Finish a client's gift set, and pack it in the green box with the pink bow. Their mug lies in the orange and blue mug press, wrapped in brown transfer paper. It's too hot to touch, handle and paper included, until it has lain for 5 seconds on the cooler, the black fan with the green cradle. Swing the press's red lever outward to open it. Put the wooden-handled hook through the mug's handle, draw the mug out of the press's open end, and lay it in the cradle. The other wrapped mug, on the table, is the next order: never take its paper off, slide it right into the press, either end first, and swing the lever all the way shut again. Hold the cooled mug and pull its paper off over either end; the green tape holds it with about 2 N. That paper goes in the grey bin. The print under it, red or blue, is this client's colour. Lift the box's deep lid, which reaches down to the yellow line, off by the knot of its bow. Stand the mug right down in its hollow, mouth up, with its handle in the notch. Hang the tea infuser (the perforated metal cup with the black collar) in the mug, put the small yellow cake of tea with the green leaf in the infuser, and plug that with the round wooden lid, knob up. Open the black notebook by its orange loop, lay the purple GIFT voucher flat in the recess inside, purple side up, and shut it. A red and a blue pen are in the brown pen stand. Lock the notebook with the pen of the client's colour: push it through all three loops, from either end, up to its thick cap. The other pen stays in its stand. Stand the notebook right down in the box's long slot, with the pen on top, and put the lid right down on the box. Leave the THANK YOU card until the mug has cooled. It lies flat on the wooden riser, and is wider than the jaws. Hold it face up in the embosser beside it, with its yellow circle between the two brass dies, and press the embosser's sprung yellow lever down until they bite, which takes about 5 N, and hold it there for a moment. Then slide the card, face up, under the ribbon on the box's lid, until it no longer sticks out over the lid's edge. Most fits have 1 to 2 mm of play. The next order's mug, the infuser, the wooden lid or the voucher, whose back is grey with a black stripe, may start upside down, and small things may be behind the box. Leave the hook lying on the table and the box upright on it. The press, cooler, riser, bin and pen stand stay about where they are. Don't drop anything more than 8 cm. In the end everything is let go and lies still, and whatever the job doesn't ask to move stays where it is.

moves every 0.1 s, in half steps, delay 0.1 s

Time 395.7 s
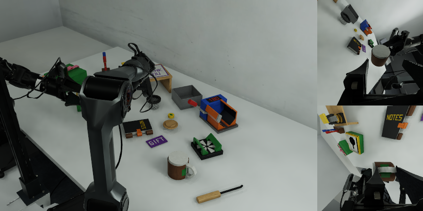C532 R459639477451578539526556421048 L435636480595528488518417447092

hold
hold
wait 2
L513504502500502503500
L530506502501504504500
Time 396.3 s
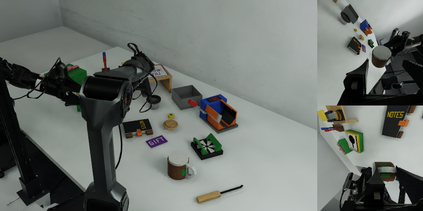C532 R458639476450577538526556421048 L435637480595529488518417448092

L542506500
L551500498
L552500496
L555500494
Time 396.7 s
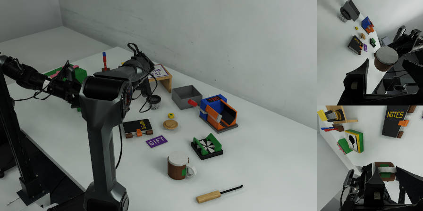C532 R458639476450577538526556421048 L441640480593533487521418447092

L550498494
L542496495
L527492496
L516490496
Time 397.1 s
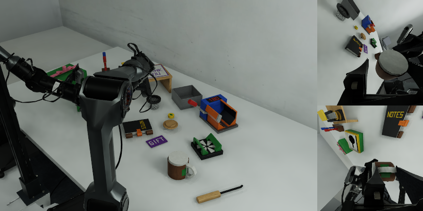C532 R458639476450577538526556421048 L448643480593533487522418447092

L509488494500502497495
L506488494500502497495
L504488496500502497492
L504490496500502497492
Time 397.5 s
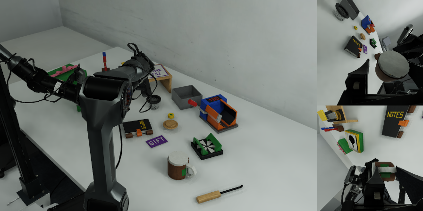C532 R458639476450577538526556421048 L449642480594533487521418447087

L504492496500502497492
L503494497500502497492
L500496497500502500492
L500498497500500500492
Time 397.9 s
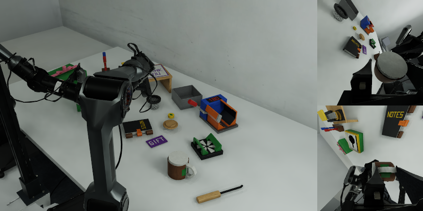C532 R458639476450577538526556421048 L449641479594532487520418447075

L500500500500500500492
L499502501501500501492
L499504504501498501492
L499504504501498501495
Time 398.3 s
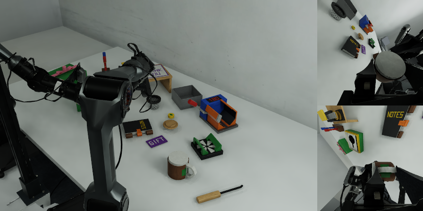C532 R458639476450577538526556421048 L449641479594531485519417447067

L499504504501498501495
L499504504501498501506
L499504504
L499504504
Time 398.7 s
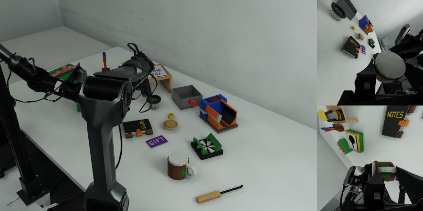C532 R458639476450577538526556421048 L449641479594531486519418447067

L497504503
hold
hold
hold
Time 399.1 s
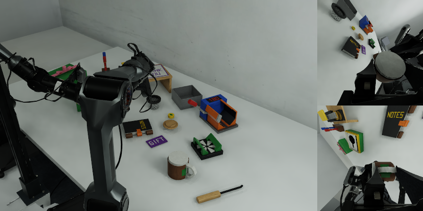C532 R458639476450577538526556421048 L449641479594531486519418447067

hold
R501504496 L497500503
R503506492 L499498504
R503510489 L497498506
R503512486 L497496508
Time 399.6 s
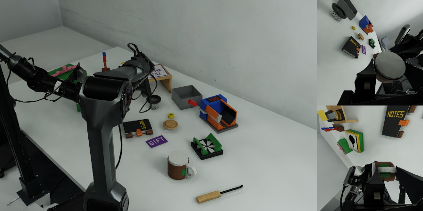C532 R458639476449577539526556421048 L449641479594532486520418447067

R506514480 L498494510
R509518475 L498494510
R513526468 L498492516
R516530462 L500488520
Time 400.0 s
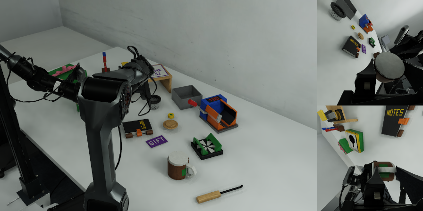C532 R457640475449576540523558422048 L449641478593532484519419445067

R519534456497496494490 L498484527496494499500
R520534458496496493490 L498484527496496499500
R513520473499498496490 L500484520
R510508487 L500484517
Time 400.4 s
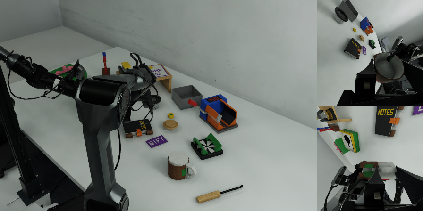C532 R459645469449577538524556421048 L448639482594532486520418447067

R509502494 L498484516
R506500497 L498484516
R506500497 L497484514
R506502497 L500480511
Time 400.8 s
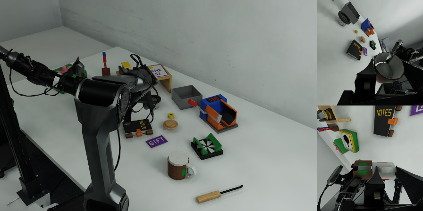C532 R460645468449577538525556421048 L447639485593533487522418447067

R503504497 L500474508
R503504497 L501470507497504494500
L503472500497504494500
L504476493497506494500
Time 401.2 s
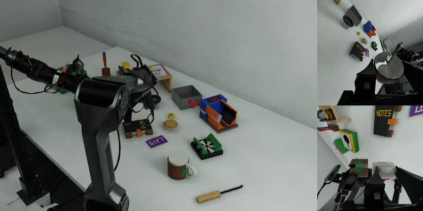C532 R460645468449577539525556421048 L446638489593535489524419447067

L507478490499506493500
L507478490499506493500
L507478490497506491500
L507478490497506491500
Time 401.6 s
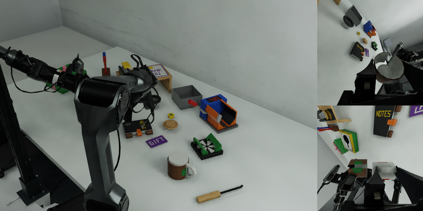C532 R460645467450577538526556421048 L446638489593535488523419447067

L506482492497504494500
L503490494
L501496496
hold
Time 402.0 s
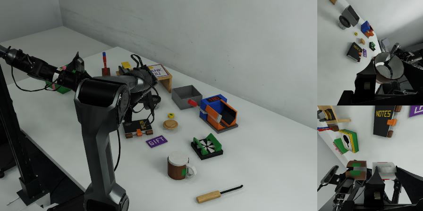C532 R460645467450577538526556421048 L447635488594532486521417447067

hold
L515490510506498497500
L529482522511498494500
L559472543520494492500
L581470560524490490500
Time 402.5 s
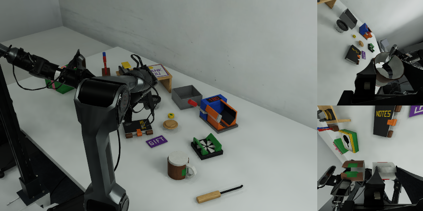C532 R460645467450577538526556421048 L450632489595529487518419444067

L607466580534486489500
L619468593540482489500
L629476600543480492500
L632486603544480493500
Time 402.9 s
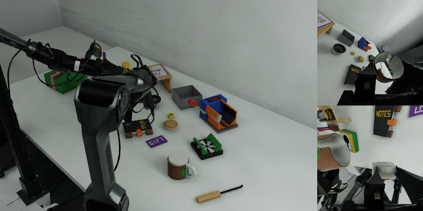C532 R460645467450577538526556421048 L468624502598522498514430431067

L632500603545478498500
L630508602545478501500
L632524601547478505500
L630536599547478508500
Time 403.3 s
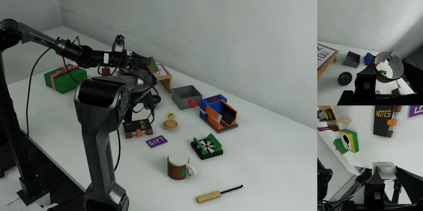C532 R460645467450577538526556421048 L491622519598516514520449416067

L628558593545478512500
L626574589545478515500
L619596579544480519500
L612610569544484522500
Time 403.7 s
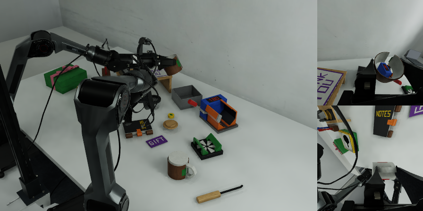C532 R460645467450577538526556421048 L513629536595513529531474409067

L587618549535488522500
L566618533528492520500
L537610515517496514500
L517600503507498510500
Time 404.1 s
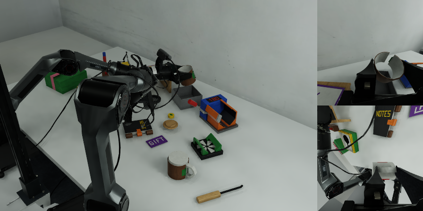C532 R460645467450577538526556421048 L527647545591515538539497408067

L506582497
L504564496
L503544494
L503532494
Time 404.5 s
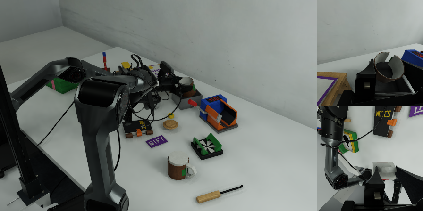C532 R460645467450577538526556421048 L528660545590518539539500408067

L504518493
L503512492
L503508492
L503506492
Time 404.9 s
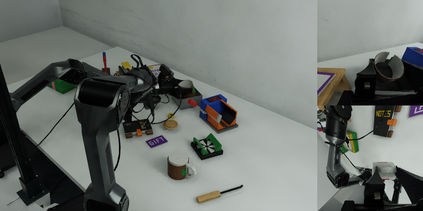C532 R460645467450577538526556421048 L528663545590517539540500408067

L501506493
L501506493
L503506494
L501508496
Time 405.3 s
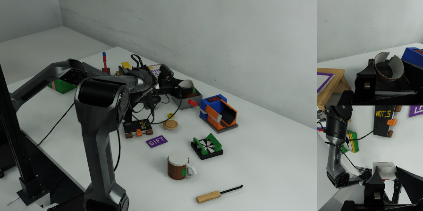C532 R460645467450577538526556421048 L528662545591517539539500408067

L501506499
hold
hold
hold
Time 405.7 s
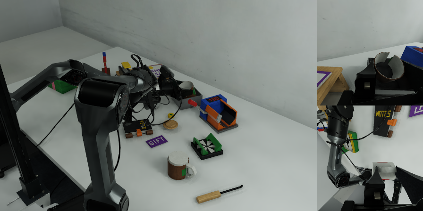C532 R460645467450577538526556421048 L528664544591517539539500408067

hold
hold
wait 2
R503510497502492490490 L499500501500500500516
R509518494503486480490 L499500501500500500516
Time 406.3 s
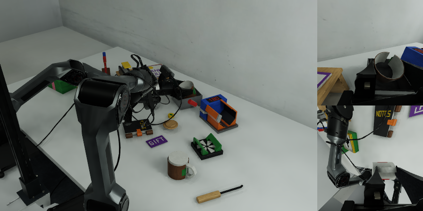C532 R460645467450578538526556421048 L528663544591517539539500408070

R517532492505474465490 L499500501500500500509
R521540490506466455490
R530544490509456444490 L489500497
R535546493509448438490 L479498493
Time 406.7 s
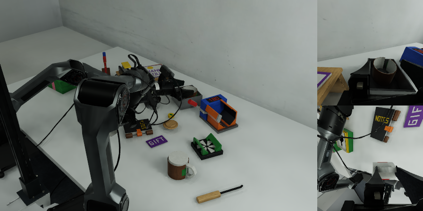C532 R463650465460585533547551428048 L528663544591517539539499408082

R538540499509444435490 L472496488
R541534505512442435490 L468488487
R539528512512440435490 L468484484
R538522516512438438490 L466484483
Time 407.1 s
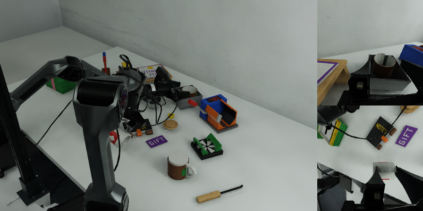C532 R470655465482594530581531451048 L523664543590518539540499408082

R532514524512436438490 L465486481
R529510527511436439490 L463486480
R522502534511436439490 L476482484
R518498538511434442490 L487478490500504500500
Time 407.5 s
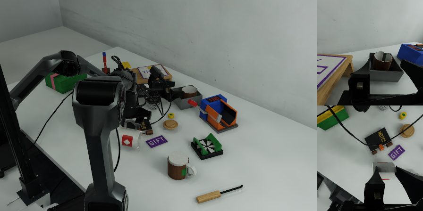C532 R475656468503594533599503484048 L518663541590518540540499409082

R511494543511432442490 L510466504494504503500
R504490544511432442490 L524456519489504503500
R495486547512432444490 L528430540474498505500
R487484549512430444490 L525410560465492507500
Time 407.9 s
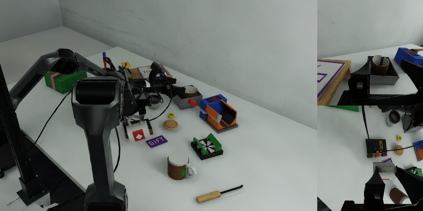C532 R477654473518589543594471520048 L520657541591518537539494408082

R477480551511430445490 L496398565450484509500
R471480551511428445490 L471390559442478509500
R461478549511428445490 L437400539433476512500
R454478548511428445490 L415412522429474513500
